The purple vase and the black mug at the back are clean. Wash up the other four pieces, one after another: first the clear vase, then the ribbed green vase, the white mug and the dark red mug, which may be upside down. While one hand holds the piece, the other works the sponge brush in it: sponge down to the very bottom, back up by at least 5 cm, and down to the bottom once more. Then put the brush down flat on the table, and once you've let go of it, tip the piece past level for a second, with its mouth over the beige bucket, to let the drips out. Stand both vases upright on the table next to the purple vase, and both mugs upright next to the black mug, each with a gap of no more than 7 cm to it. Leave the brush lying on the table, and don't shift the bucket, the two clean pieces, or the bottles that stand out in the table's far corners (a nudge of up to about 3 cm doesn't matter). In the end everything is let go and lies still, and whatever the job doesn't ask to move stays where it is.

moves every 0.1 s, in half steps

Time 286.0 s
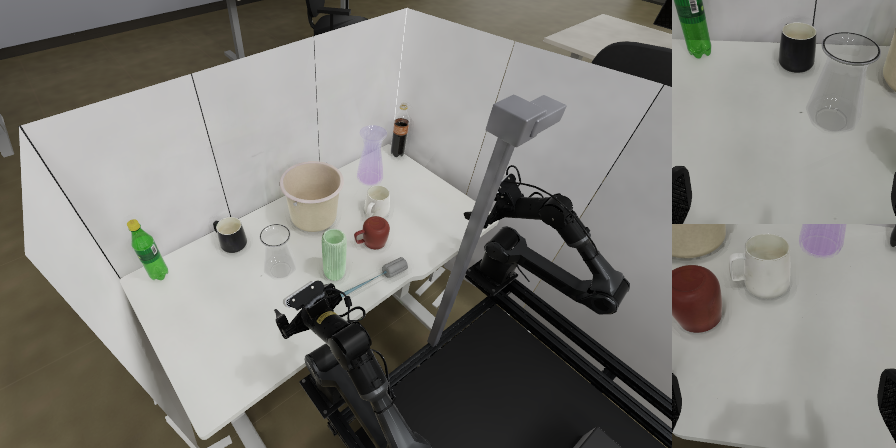C547 R601704461440553560568493573100 L476700376447548570578496562100

R487498505497496500500 L498504499500498497500
R474496513492492501500 L497508500499496494500
R448494522487488501500 L494516501499492492500
R427490527484486501500 L492524501497488488500
R422488530486486502500 L490530503496486485500
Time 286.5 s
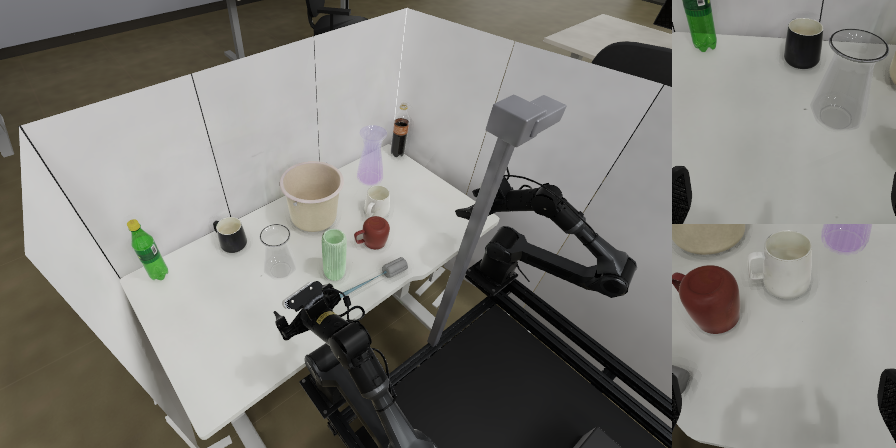C547 R593704464437558551562499578100 L475701376445550567575494566100

R417488524486486502500 L490532503496484482500
R413486519489488502500 L489534505497484480500
R411484518490490500500 L491536506496484478500
R433482511494492501500 L494526505498488482500
R429482503495494504500 L494526505500488483500
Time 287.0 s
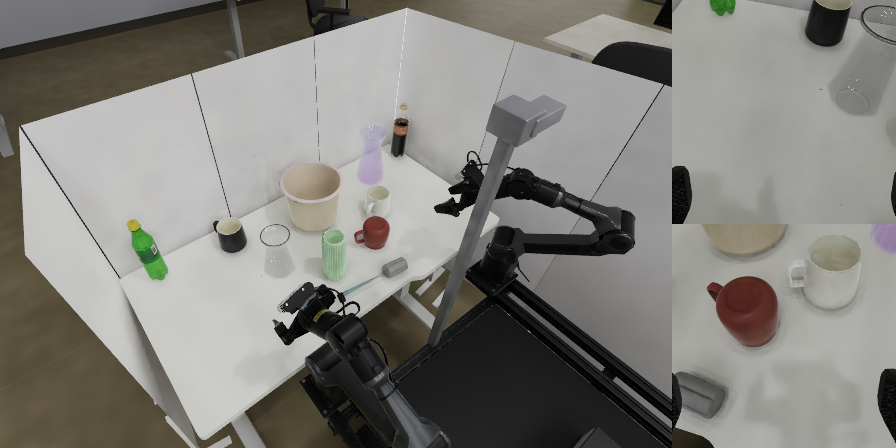C547 R577704466434564538555507583100 L473707376444558560567489573100

R423482504497496500500 L491528506500488483500
R410482505497496500500 L491534506498484479500
R432482506 L491524506499488484500
R431482500499496502500 L492524504499488484487
R422484496 L492528504500486483487
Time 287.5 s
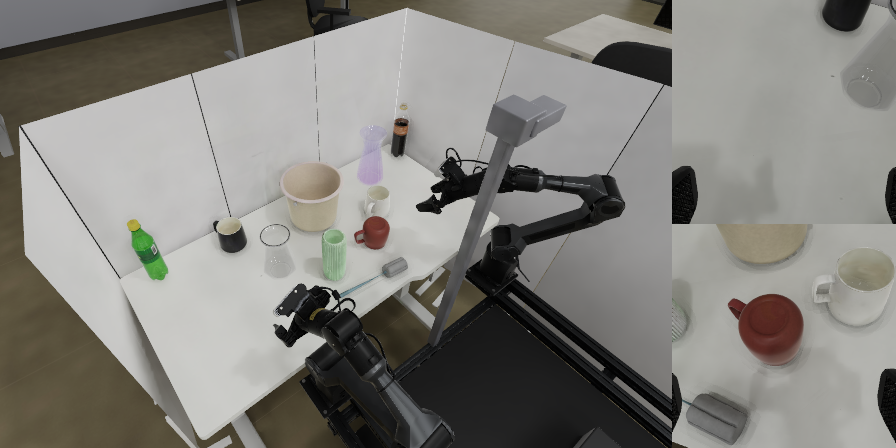C547 R564703466434567535553508584100 L472712376446564554559483579091

R409484494499496502500 L489532505497484480493
R431484497 L492526504498488486500
R430484494 L494526505499488484488
R422486489500498503500 L494528505500486483488
R409486487 L492532504500484480494
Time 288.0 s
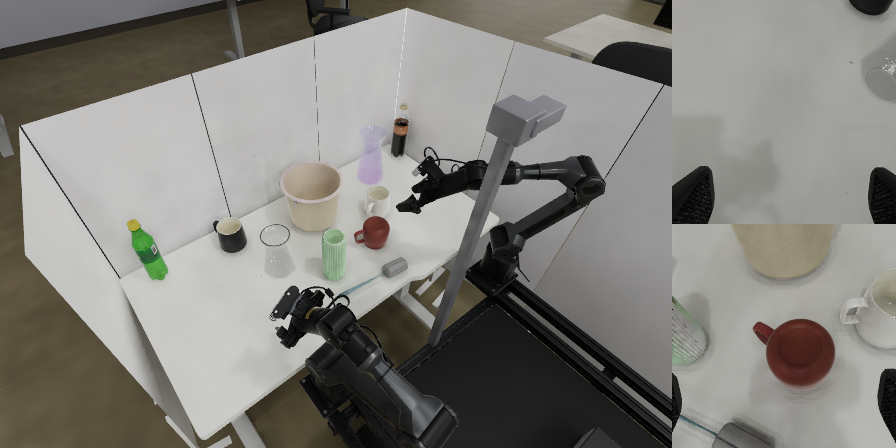C547 R551702465435568533552509585100 L470717376447570548551481584077

R431488490 L495524504499488484500
R429490489502500501500 L493526503499486484488
R423492484 L493528503500484483488
R412492482 L493534503500484480493
R435494488502502501500 L495526504499488484500
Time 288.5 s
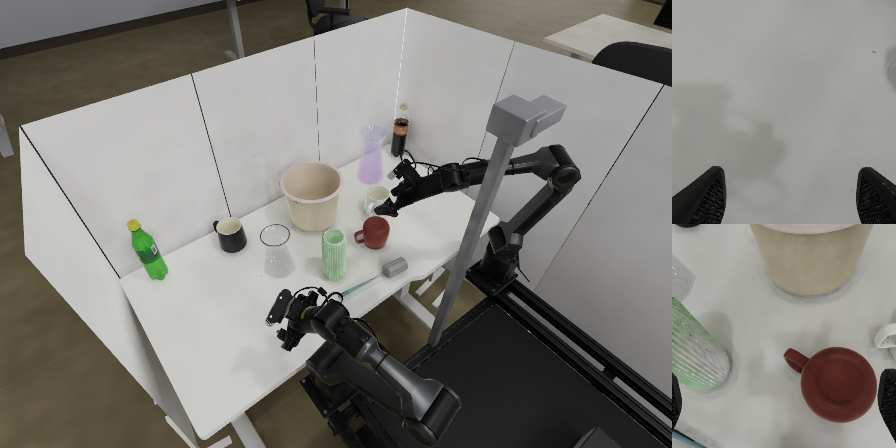C547 R535702462436569532552509585100 L469722376451576542540477589064

R436496486504504501500 L493526503499488484488
R428496483504504501500 L492528501499486484488
R417498478504506501500 L493534500500482480494
R439498486 L496526502500486486500
R440500484504506501500 L496526502500486486488
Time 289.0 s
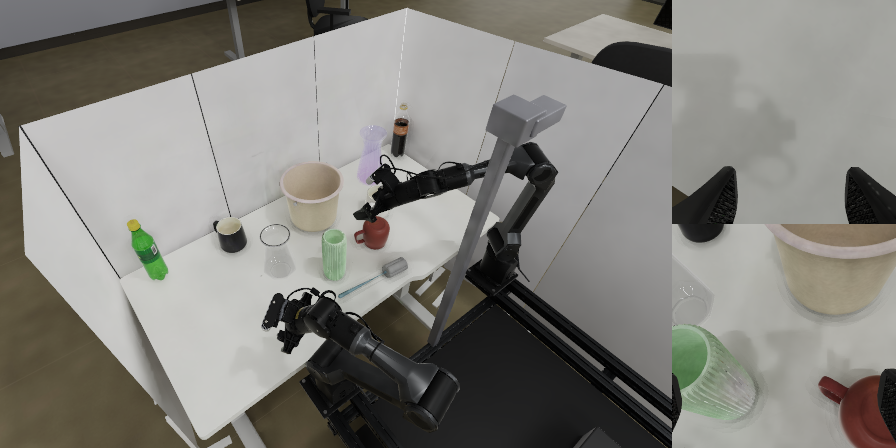C547 R519703457436569535554509583100 L467728375455582536529475593050

R433500484506506502500 L494528501500486483488
R420500477508506503500 L494534501500482480494
R440500484506504502500 L496526502500488486500
R441500483508506503500 L497526500500488486500
R433500480509508504500 L496528499499486484500
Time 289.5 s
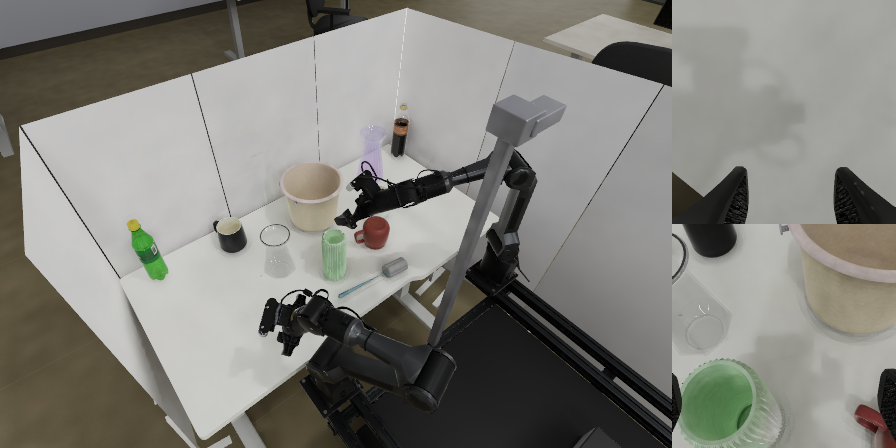C547 R506704453436567538557507582100 L466733375460586531517474595042

R423502474509508504500 L496534499498484482500
R442500481508506503500 L497526500499488484500
R443502479508508506500 L497526500499486484500
R437502475510508507500 L497528500500484483500
R426504469510510510500 L496534499498482482500
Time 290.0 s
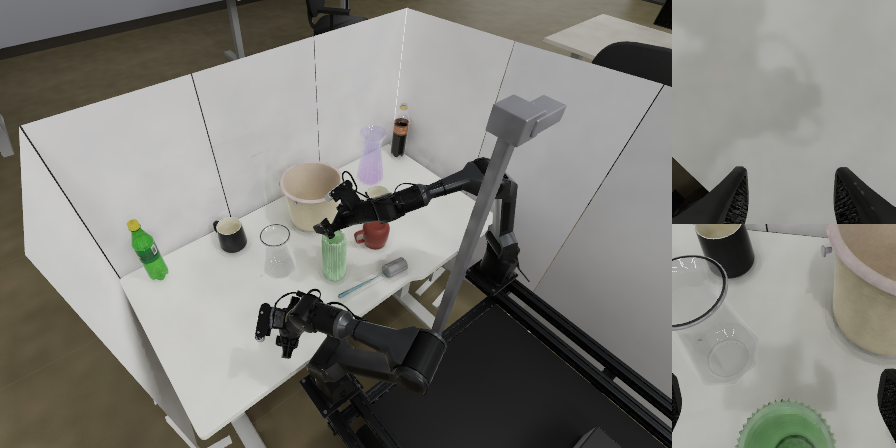C547 R491706447435563543559506580100 L465738375467591526507475597042

R446502479508508506500 L498526499500486486500
R449506476509508509500 L498524499499486487500
R442506471510510510500 L498524499500486486500
R431510463511512513500 L498526499499484484500
R451508472509508509500 L500520500499488487500
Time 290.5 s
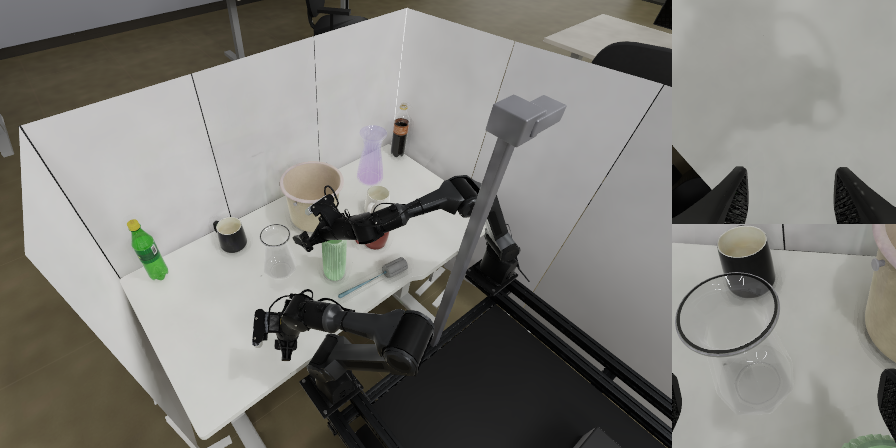C547 R479710440434558549563506578100 L464742374472593522497476597042

R459508475509508509500 L500516500501490491500
R463506476509508511500 L500512500500494493500
R463506476509508511500 L502510501499494494500
R470508476507508510500 L503510500499496494500
R476504483507508507500 L503508500
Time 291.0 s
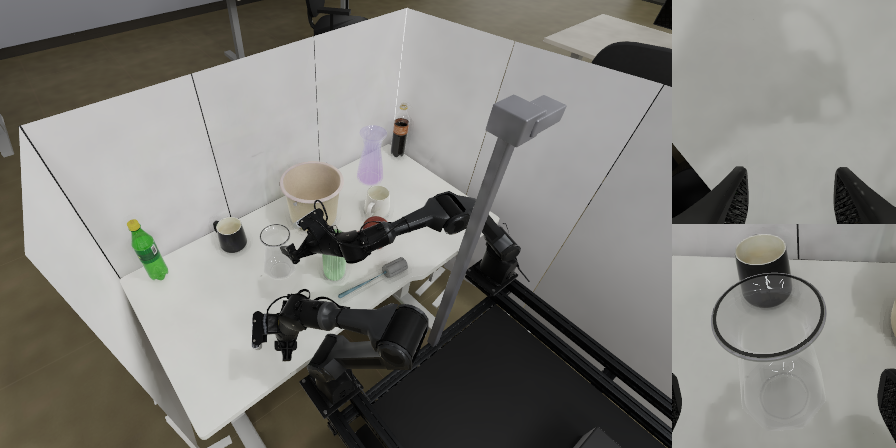C547 R470714434433552553565507575100 L464744374474594521492476597042

R482500487507506507500 L503508500
R490496493505504506500 L503508500
R493494495505504506500 L501508498
R492494494505506506500 L504506498
R490496493505506506500 L504506498
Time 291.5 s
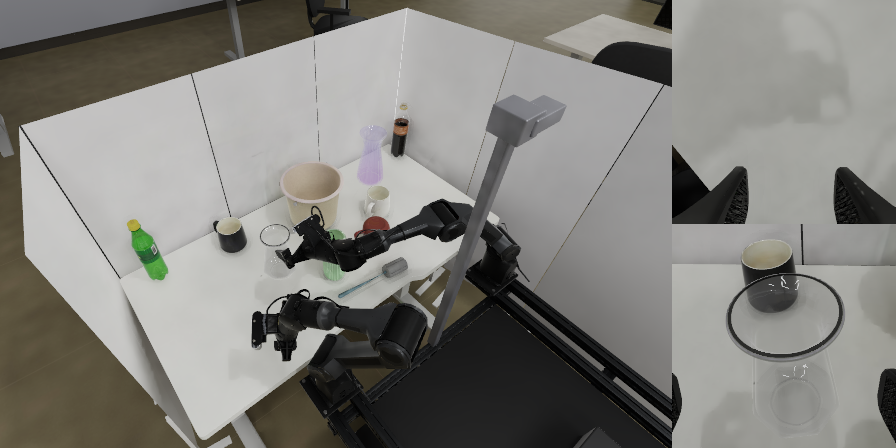C547 R468716432433549556567508574100 L464744375474594521492476597042

R490500490505504506500 L504506498
R491500491505504506500 L504506498
R495496494505504503500 L504506498
R498492499503504502500 L504506498
R500490500 L504506498
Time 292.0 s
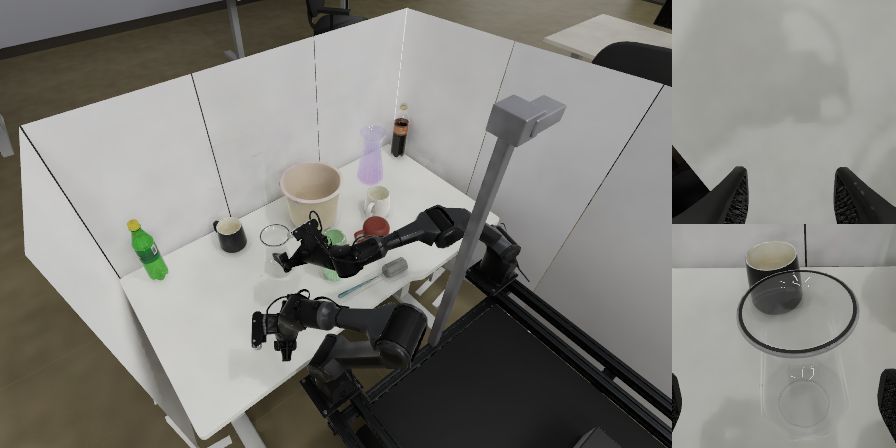C547 R466717430432547557567509573100 L464744375474594521492476597042

R502490501 L504506498
R502494501 L504506498
R502494501 L504506498
R502494501 L506506499
R503494502 L506506499
R503494502 L504506498
R503494502 L504506498
R503496502 L506506499
R503494502 L506506499
R503494502 L504506498
R503494502 L504506498
R496496499 L504506498
R488498496504500501500 L506506499
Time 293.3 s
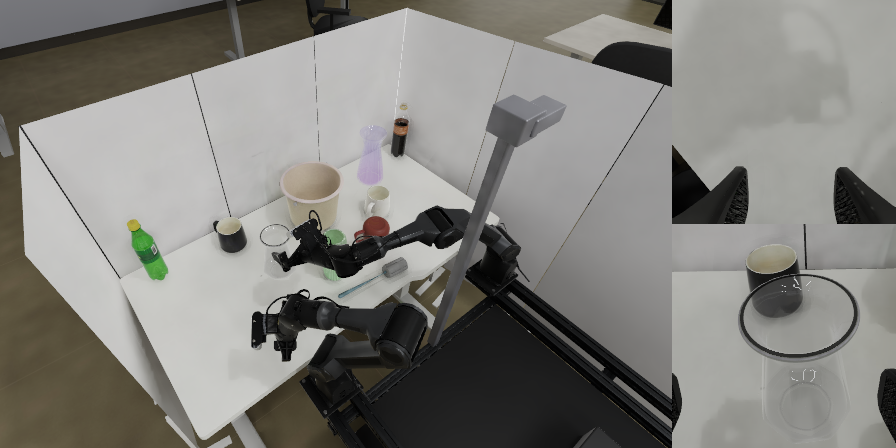C547 R465716430432546557568509573100 L464744374474594521492476597042

R478520499510504503500 L506506499
R473540500515510503500 L506506499
R472554519521512505500 L504506498
R473556535524510505500 L504506498
R471546551523506506500 L504506498
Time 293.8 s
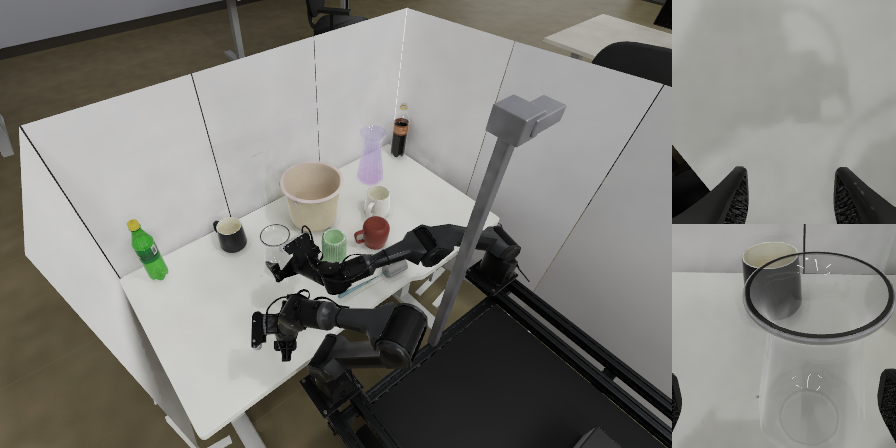C547 R460727431434539564570502571100 L464744374474594521492476597042

R467534563521502508500 L506506499
R465524573519500508500 L506506499
R461518573516494509500 L506506499
R465512556513492507500 L504506498
R473508542511494505500 L504506498
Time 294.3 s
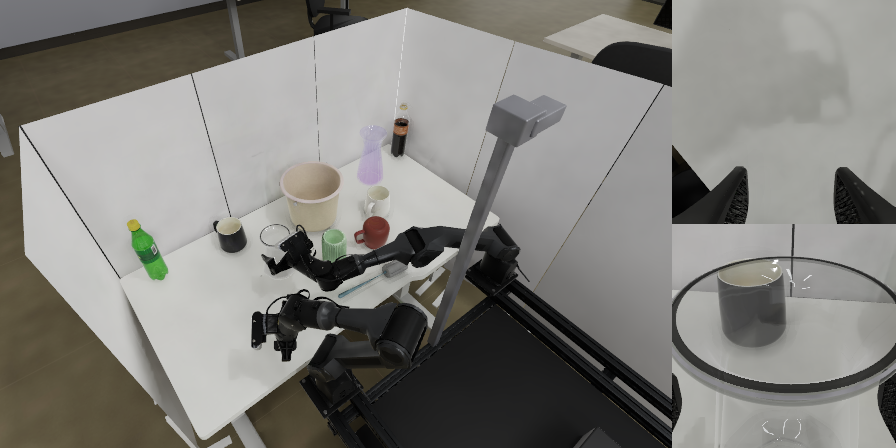C547 R453734445432530567569497572100 L464744374474594521492476597042

R482506529508496503500 L504506498
R488502516505496503500 L506506499
R491494509502498504460 L506506499
R494494505503498502460 L506506499
R495494507503500502460 L504506498
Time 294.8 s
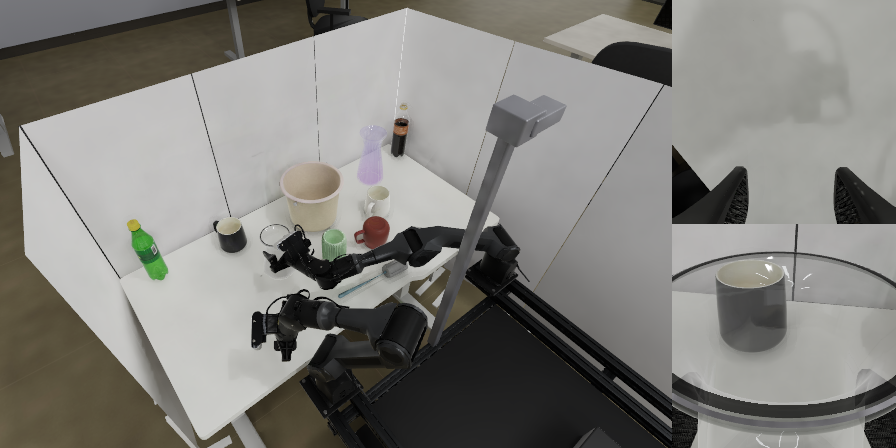C547 R452735447430528566568496573076 L464744374474594521492476597042

R495494507503500502460 L504506498
R497494508502500501460 L504506498
R498494506502500501460 L506506499
R498478506 L508508503499498494500
R498462506 L510508507500498493500
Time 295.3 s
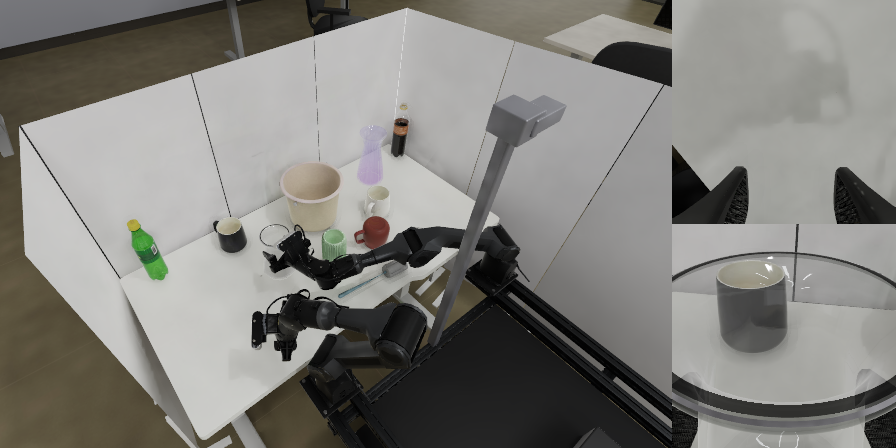C547 R452735447430528566568496573076 L464744375475594521491476597042

R491434506503494502490 L515508513503496490500
R485408507504490505490 L518508520502496487500
R481386506503488507490 L519508521503496485500
R475362507503478512490 L524506532504492481500
R471342509504470518490 L528504540505492479500
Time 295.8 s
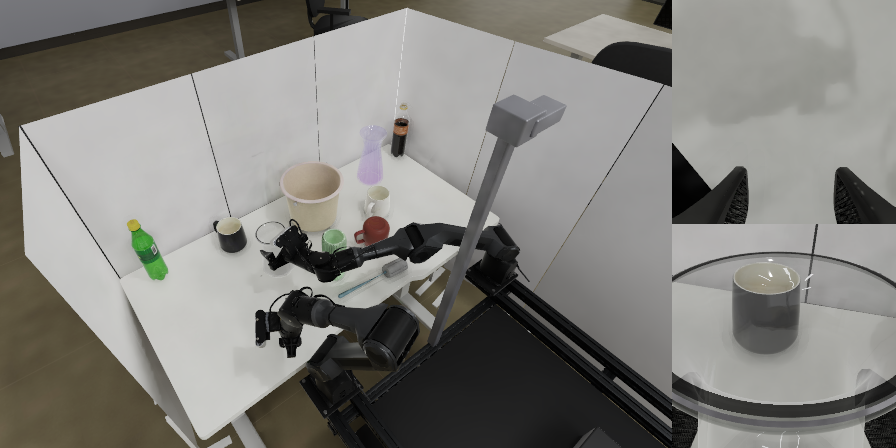C547 R450732446428532561562492578076 L467746378482596522489476596042

R477360511503478520490 L520502531504492483500
R480372508505480521490 L517502527505492486500
R493372513508476516490 L523502533504492483500
R504364515510468514490 L530502544504490481500
R507352515508466516490 L530502548504488481500
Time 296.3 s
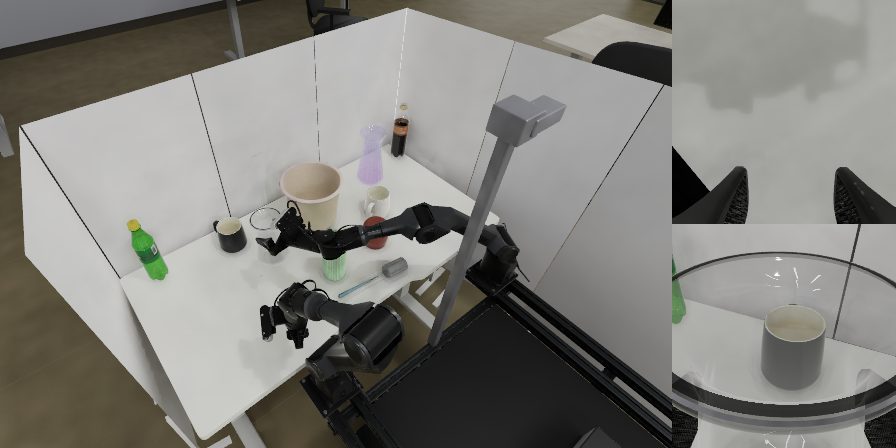C547 R447717447416530545546494589076 L473747385493597523481476595042

R524346525507472517490 L531502549504488481500
R540350531507476515490 L531502549504488481500
R553360533509478511490 L534502549504488481500
R540382526506484512490 L525500537503490485500
R546392528507488510490 L525500537503490485500
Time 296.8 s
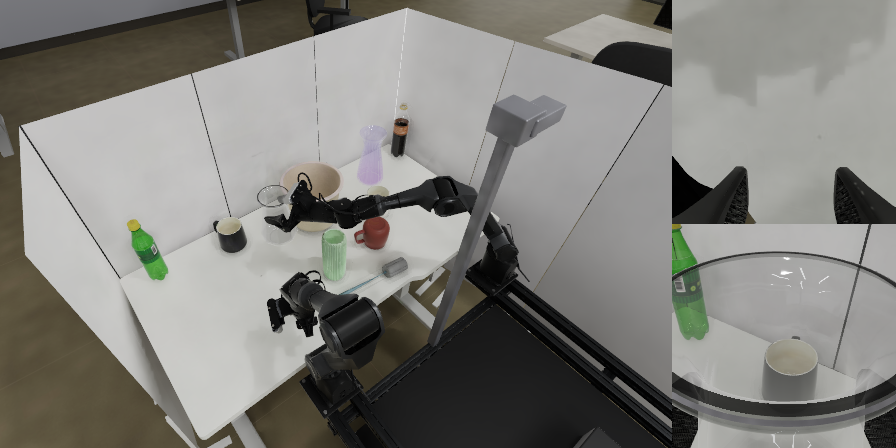C547 R455701453410529533532494594076 L479747393503597525473477593042

R557396531509488509490 L531500542502488484500
R568396532510486507490 L537500548501486481500
R553402523507488510490 L528500537502488487500
R559404527509488511490 L528500537502488487500
R568412529507488510490 L533500540500488486500
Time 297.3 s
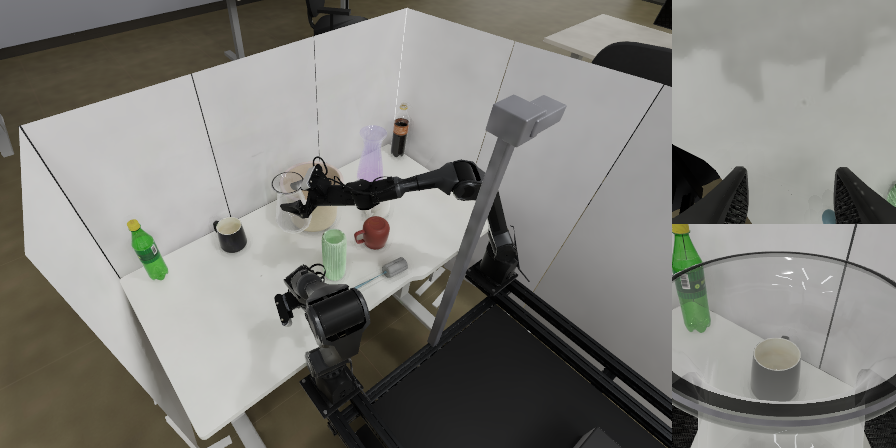C547 R466693458408530526524490597076 L486748400511596525465480591042

R580414530509486509490 L538498547500488483500
R561420524506490509490 L530498536499490487500
R565424522505490511490 L530498536499488487500
R574430521506488509490 L534500539499488487500
R585436519504486508490 L539500545499486484500
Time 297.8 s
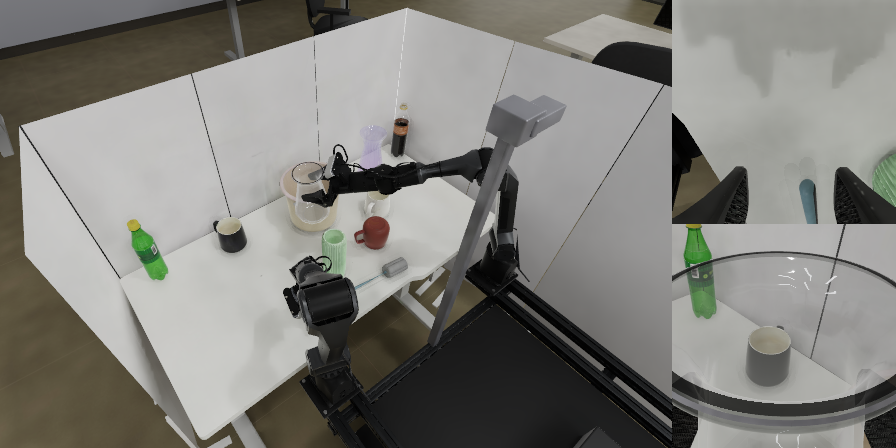C547 R478689462407531520517489598077 L491748406516595525458483589042

R564438516504488508490 L532500535499488487500
R567444513501488508490 L528500530498490489500
R575450512501486508490 L526500529498490489500
R588456511501484506490 L530500531498490489500
R567454509501488508490 L523498523499492492500
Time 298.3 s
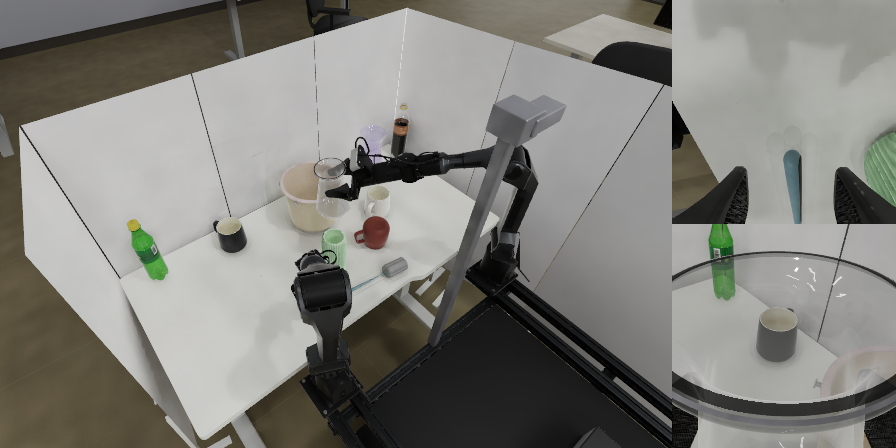C547 R495687465406534509505490599077 L497748413522594526451488586042

R566464498498486506490 L516498519500494493500
R571476487498482503490 L512500514499494494500
R581486479496478502490 L514500515499494494500
R560482481498482503490 L512500511
R549492476495484504490 L509500509
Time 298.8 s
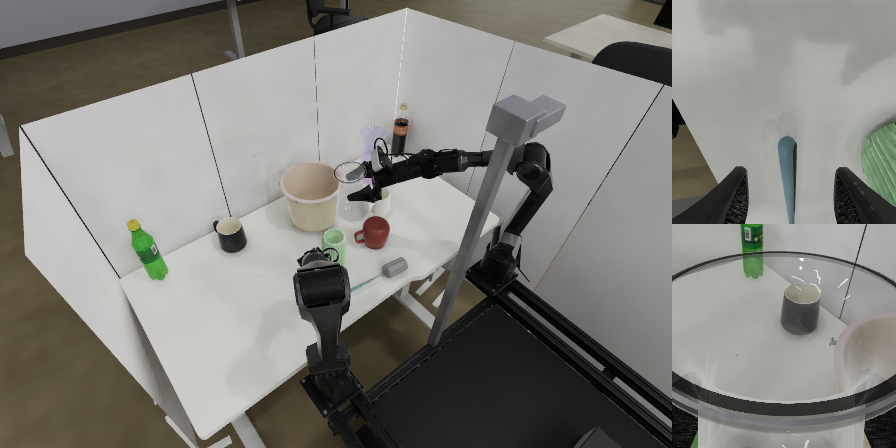C547 R509691464408538497494494600077 L499748415523594526449489585042

R548502468493482503490 L505500506
R552516461491478499490 L505500506
R538502468492482501490 L505500506
R523502467490486503490 L504500505
R513504468493488503490 L504500505
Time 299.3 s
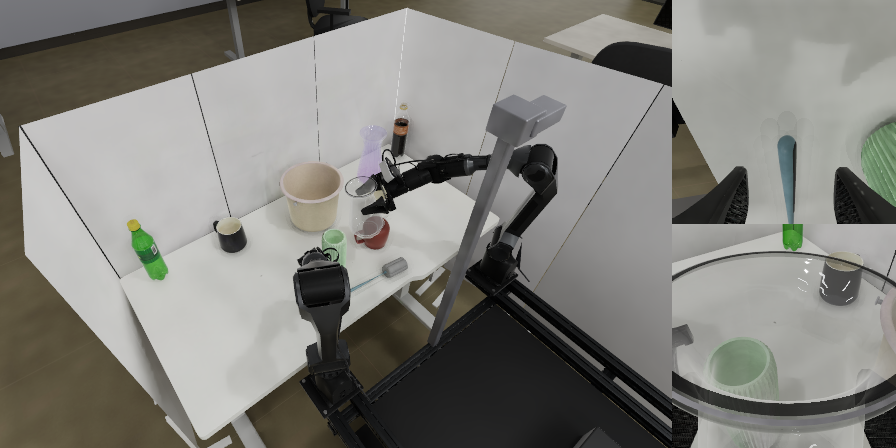C547 R517699457411543484483501599077 L499748415523594526449489585042

R510508468493488503490 L504500505
R508504471492490504490 L504500505
R503500475492490504490 L504500505
R498498479492492504490 L504500505
R496494482494494505490 L503500502
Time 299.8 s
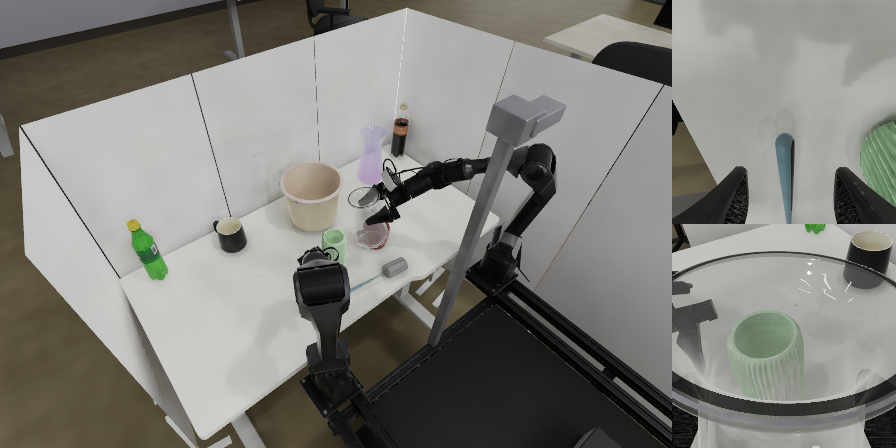C547 R519705453414545478478504597077 L499748415524593526448489585042

R496492482494496505490
R496490482494496505490
R494488484494496505490
R494486491499498504490
R494486498
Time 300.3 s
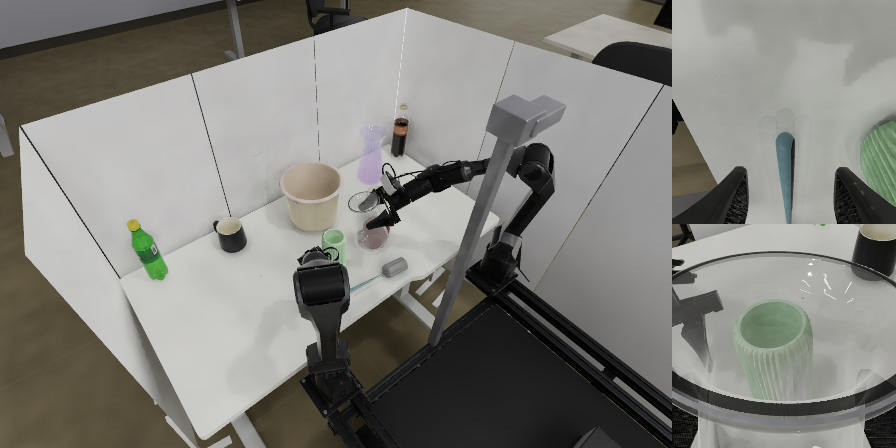C547 R520708452415547477477506597077 L500748415524593526448489585042

R496482499
R494482501
R496480499
R494480498
R494478498
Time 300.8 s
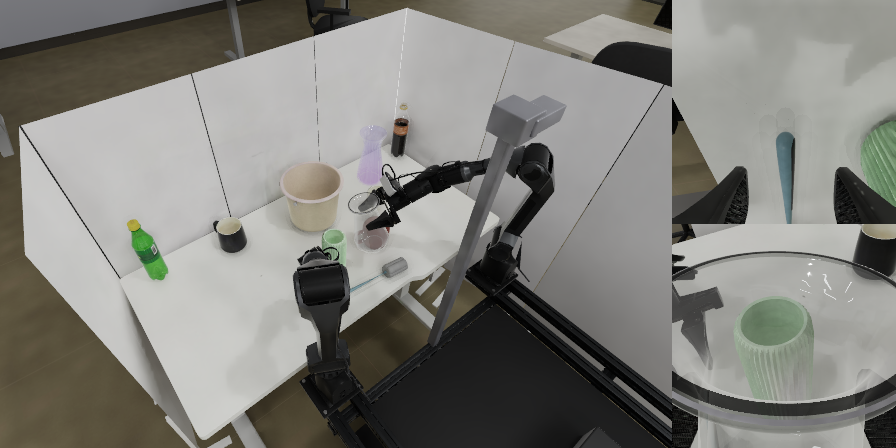C547 R520709452415547476476505597077 L500748415524593526448490585042

R494478498
R494478501
R494478501
R494478498
R494478498
R494478498
R496478499
R496478499
R493476500 L507510505
R494476498498500506490 L511520508
R494476498498500506490 L518544516
R493476500498500506490 L522564521
R494476501500500507490 L516552512
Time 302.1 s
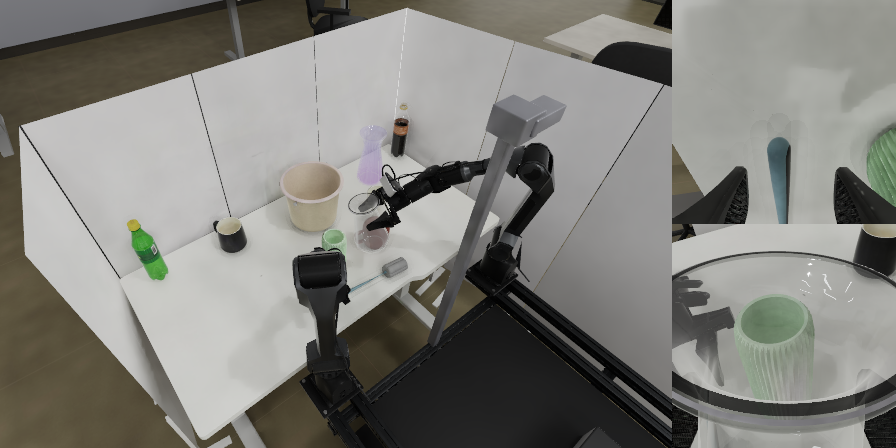C547 R520709452415547476476505597077 L503754419524593527447490584042

R493476503500500507490 L510542503
R494476501500500507490 L507538500500500503500
R493476500498500506490 L507532497
R493476500498500506490 L503524495
R494476501498502506490 L501514491498502503460
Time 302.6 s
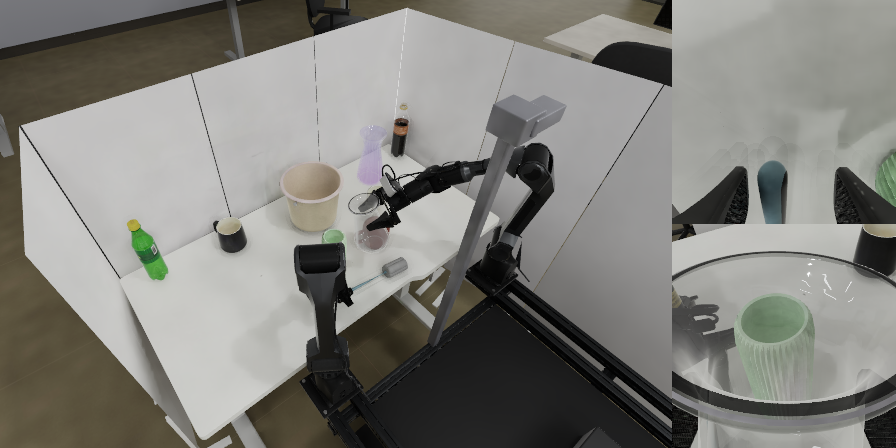C547 R520709452415548476476505597077 L504760422523593528446488583034

R492474501498502506490 L501510488496504502460
R492474501498500506490 L499506487497504500473
R493474500500500507490 L499506487497504500493
R493472500499500509490 L499506487
R493472500499500509490 L498504489
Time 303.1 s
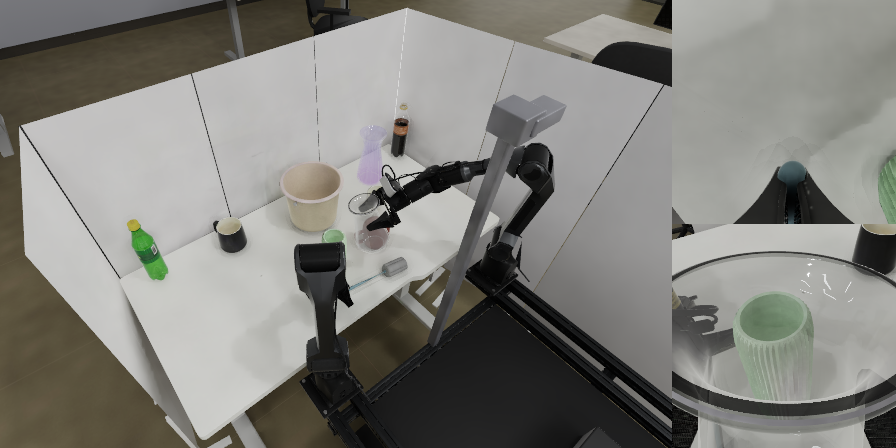C547 R520709452415548477476505597077 L505761421523593528446488584002

R493472500499500509490 L498504489
R493472500497500508490 L498494489
R493474500497500508490 L498484489
R493472500497500508490 L491444481507512505498
R491472499497500508490 L486408475516522509498
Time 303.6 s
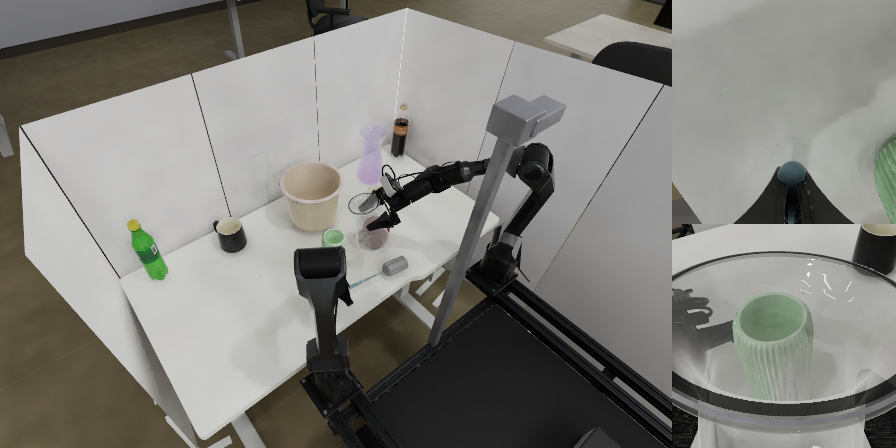C547 R520709452415548477476505597077 L505758421523593528447487584002

R491472499497500508490 L478392472522530513498
R491472499497500508490 L472394467523534519498
R493474500497500508490 L468398472524536525498
R493472500497500508490 L468400482526536529498
R493472500499500509490 L467398494527536531498
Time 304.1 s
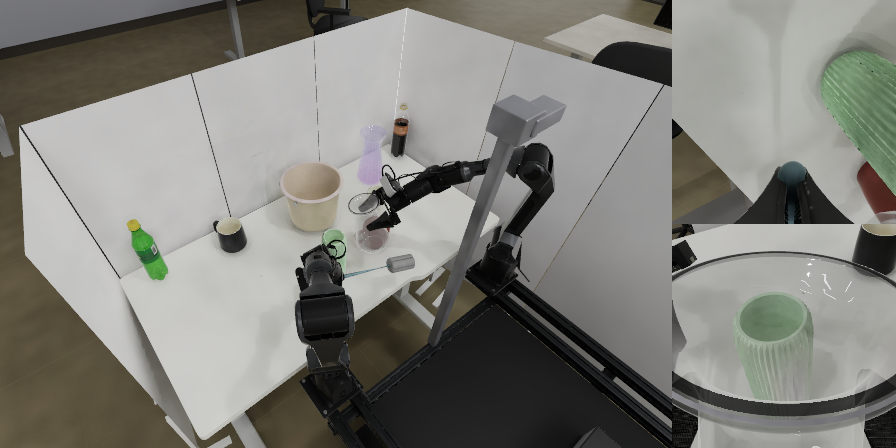C547 R520709452415548477476505597077 L501735417520589540469467589002

R491472499497500508490 L468396504526534533498
R491472499497500508490 L469390512524532535498
R493472500497500508490 L470386515524532535498
R493474500499500509490 L471382516526532536498
R493472500497500508490 L474380516525532537498
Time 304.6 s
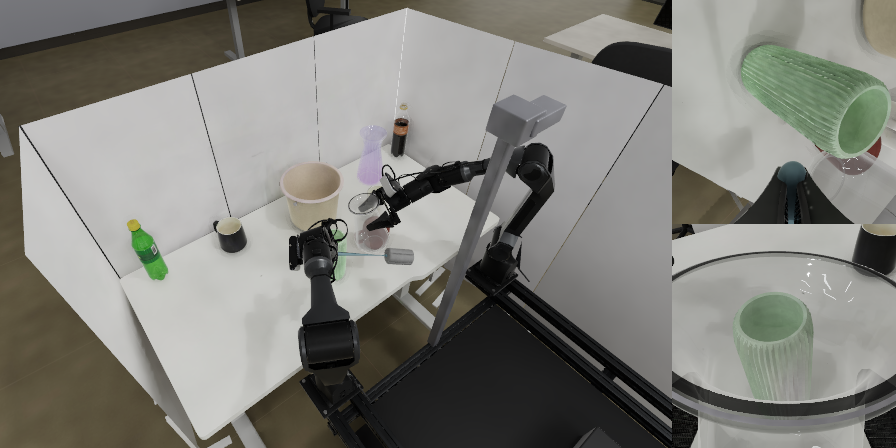C547 R520709452415548477476505597077 L496713421513584553498446584002

R493474500497500508490 L476376517525530537498
R493474500497500508490 L477372515525528540498
R492474497497500508490 L480370515525528540498
R492474497497500508490 L482368512525528540498
R493474500497500508490 L485368511525528540498
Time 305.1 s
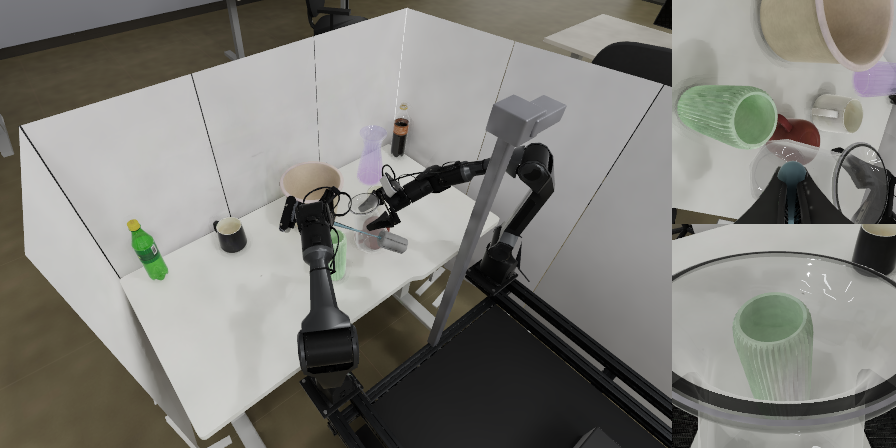C547 R520709452415548477476505597077 L492683426505573568530434568002

R493474500497500508490 L489370512524528542498
R493474500497500508490 L491374516524526542498
R492474497497500508490 L492376519523524541498
R492474497497500508490 L494380523521524542498
R493474500497500508490 L497382525523524543499
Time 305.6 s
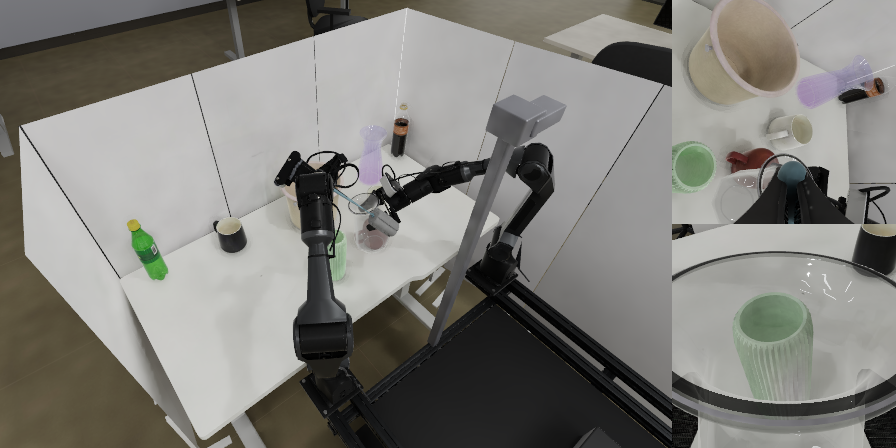C547 R520709452415548477476505597077 L491655431502560580558434548002

R493474500497500508490 L502392531523522543498
R493474500497500508490 L503398537523522543499
R494474498497500508490 L508410547520520544499
R492474497497500508490 L512420555518520547499
R492474497497500508490 L516440563515520548499
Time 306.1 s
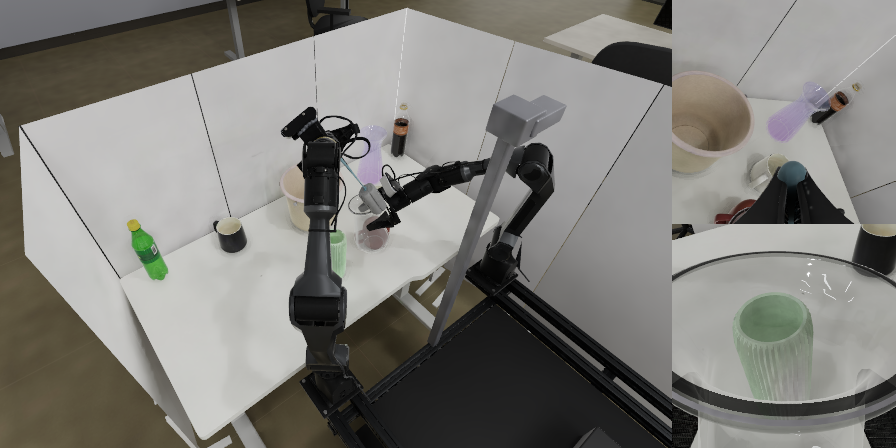C547 R520709452415548477476505597077 L494636440502548588579445528002

R493474500497500508490 L516458563513516544499
R493474500497500508490 L511474550509512536499
R493474500497500508490 L510484544508508530499
R493474500497500508490 L509486539506508526499
R492474497497500508490 L509488536507506525499
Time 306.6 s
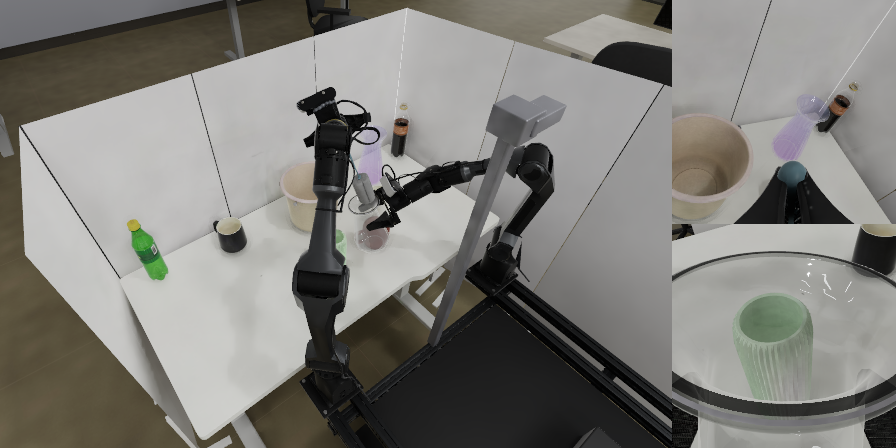C547 R520709452415547477476505597077 L499632453501544590592465516002

R492474497498500506490 L506490529507504522499
R494476498498500506490 L504490522506504516499
R496478499 L500488517507502515499
R496480499 L500488514505502513499
R496480499 L500490514505502513499
